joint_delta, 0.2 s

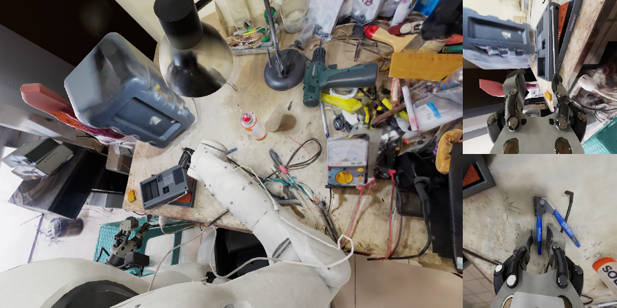R joints -83 -62 63 -104 -68 -20 71, 330 -146 15, 21 27 -94, 78 -63 0, 26. L joints 76 -25 1 -111 146 41 -34, 220 166 104, 78 -54 -30, -36 -1 -93, 49. Camera 92 -425 723, 34 29 -90, -26 -89 -38

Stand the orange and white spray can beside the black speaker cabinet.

R478522522451520508516501 L500500500500500500500501
